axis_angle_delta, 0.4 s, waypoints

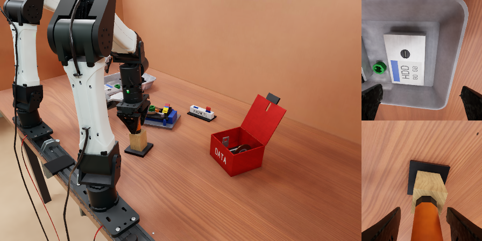R 214 -85 94, 0 -3 -100, 86 51 -2, 54. L 334 366 118, 9 4 -99, -100 0 -9, 86. Camera -183 -695 521, 60 62 -50, 72 -70 0

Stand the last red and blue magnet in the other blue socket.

right position: 2.0 1.1 10.2; rotation: 0.44 -0.36 -0.82 5.9; gripper: 5.4
left position: 0.0 0.0 0.0; rotation: 0.02 0.89 0.45 0.1; gripper: 8.7
